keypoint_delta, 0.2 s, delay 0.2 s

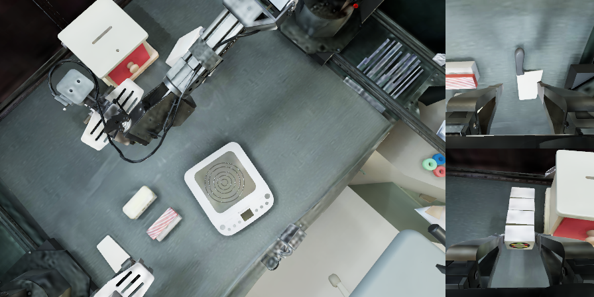R -283 613 197, -63 65 43, 57 1 82, 37. L -215 637 -164, -13 98 13, -71 0 -70, 45. Camera 710, -1 99 16, 100 1 0

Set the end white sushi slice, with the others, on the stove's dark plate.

R560503464510499509463498451 L500500500497500497503500503
